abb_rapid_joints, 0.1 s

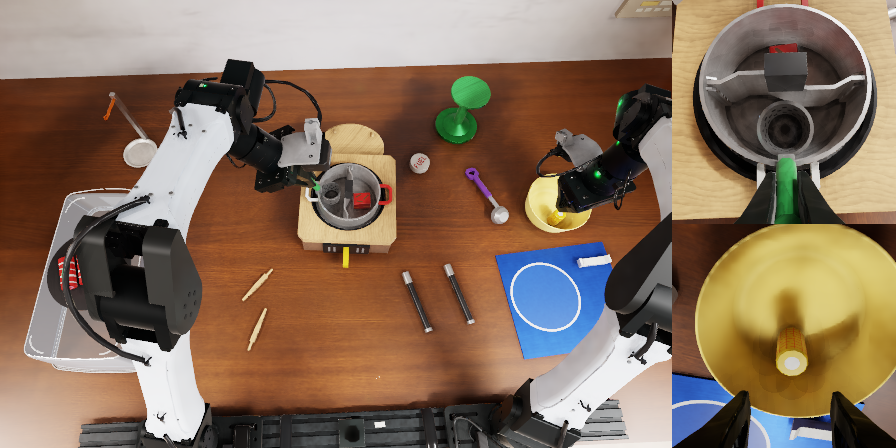R joints -24 120 99 -69 0 -40, 366 -417 87, 0 0 -100, 28 -96 0, 41. L joints -11 124 108 -68 37 82, 408 60 140, -6 -61 -79, -99 10 0, 11. Camera 67 26 796, 36 -1 -93, -4 -100 0
T_ROB_R: MoveAbsJ [-24.3,119.9,98.5,-69.1,0.2,-39.9], vmax, fine, tool0;
T_ROB_R: g_MoveTo 41.0;
T_ROB_L: MoveAbsJ [-11.4,123.6,107.6,-68.5,36.9,81.6], vmax, fine, tool0;
T_ROB_L: g_MoveTo 11.1;

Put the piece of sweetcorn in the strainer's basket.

T_ROB_R: g_MoveTo 41.5;
T_ROB_L: MoveAbsJ [-12.3,123.0,108.0,-68.6,33.8,80.3], vmax, fine, tool0;
T_ROB_L: g_MoveTo 0.0;
